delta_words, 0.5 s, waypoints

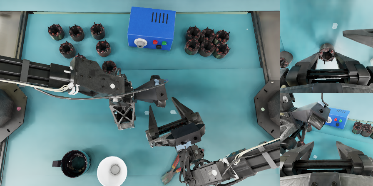R 67 586 131, -33 24 91, 94 -1 34, 64. L -47 644 137, 2 100 0, 17 0 -99, 46. Camera 677, 0 96 28, 100 0 0

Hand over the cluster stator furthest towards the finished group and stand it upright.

R right 0 tipaway 0 L left 1 up 17 close 26
